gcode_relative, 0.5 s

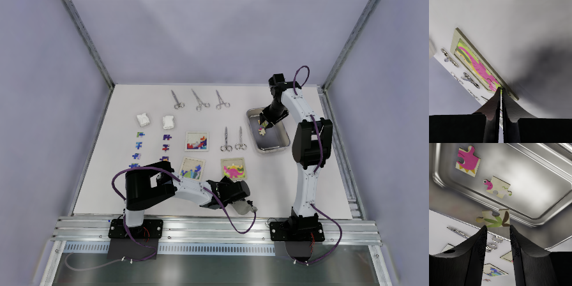R 443 -215 82, 18 1 -98, -77 -62 -14, 27. L 205 -49 14, 59 -33 -74, -50 57 -65, 0. Camera -176 0 942, 52 1 -86, 2 -100 0

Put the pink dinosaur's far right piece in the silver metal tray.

T1 G91 G1 X13.0 Y-20.4 Z-38.4 A-0.4 B4.0 C-14.9 S16.5
T2 G91 G1 X0.0 Y0.0 Z-0.6
